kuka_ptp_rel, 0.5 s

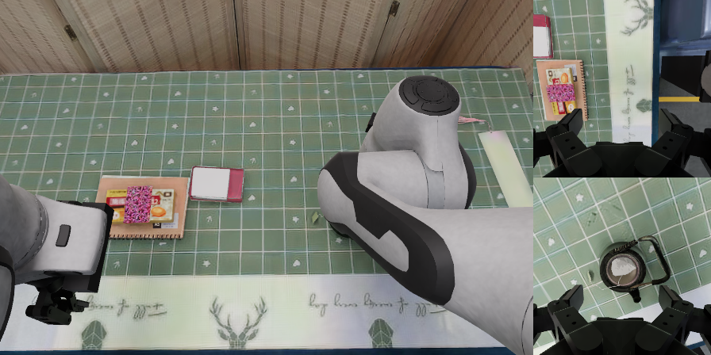R joints 13 8 -6 -132 3 140 -18, 516 -177 150, -1 2 -100, -37 -93 -1, 85. L joints 0 -40 0 -154 0 113 45, 332 250 307, 0 0 -100, -100 0 0, 85. Camera 239 -6 853, 40 2 -91, 3 -100 -1

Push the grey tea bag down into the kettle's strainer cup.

END
